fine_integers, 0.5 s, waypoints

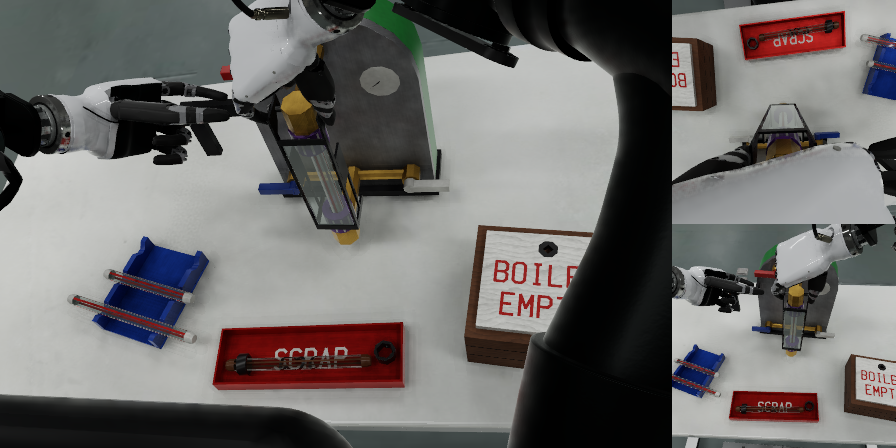R 426 -15 261, -9 2 -100, 6 100 1, 52, tips -42 116 190, -42 183 204, -49 122 152, -69 128 142, -89 134 133. L 456 79 256, 32 -93 -18, 79 37 -49, 84, tips 35 73 197, 38 185 207, 44 111 154, 66 116 149, 87 119 142. Camera 6 -209 714, 53 25 -81, 13 -97 -22
42577,-1456,26095,-864,-30476,-210,5157,-4245,11576,19037,-4238,18337,20437,-4926,12186,15155,-6888,12794,14155,-8864,13438,13252,45646,7859,25593,6776,18074,-12443,8431,3511,7294,19658,3814,18497,20678,4364,11122,15447,6552,11554,14851,8685,11862,14210

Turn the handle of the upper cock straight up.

42476,-1436,26020,-852,-30441,-182,7221,-4259,10976,19130,-4012,19022,20279,-4920,12186,15144,-6888,12794,14155,-8864,13438,13251,45646,7859,25593,6780,18081,-12447,9042,3509,7311,19663,3817,18482,20683,4363,11122,15446,6552,11554,14851,8685,11862,14210
